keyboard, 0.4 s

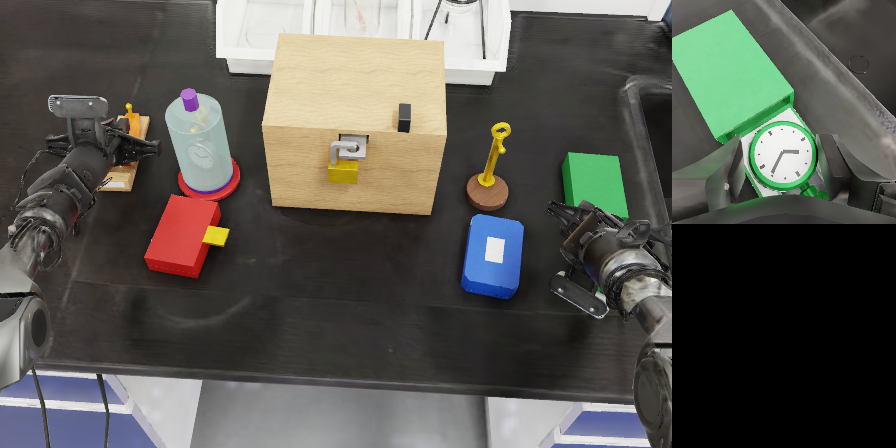R 382 772 511, 42 75 52, 77 2 -64, 50. L -341 768 714, 6 40 92, -100 0 7, 0. Camera 816, 0 82 57, 100 0 0

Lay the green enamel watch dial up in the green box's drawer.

R> f10 x11
